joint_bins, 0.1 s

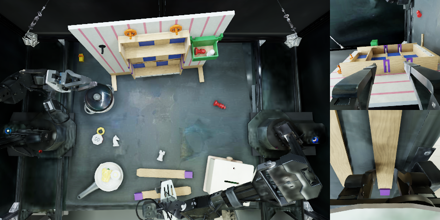R joints 32 31 3 -25 32 44, -249 14 20, -4 48 -88, -99 -11 -1, 33. L joints 86 -9 62 -88 90 -127, 176 238 211, -11 -99 -1, 2 1 -100, 40. Camera 15 -2 855, 11 -1 -99, 0 -100 1

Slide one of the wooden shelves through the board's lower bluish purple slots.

126 123 127 132 134 124 0 122 128 128 123 124 128 174
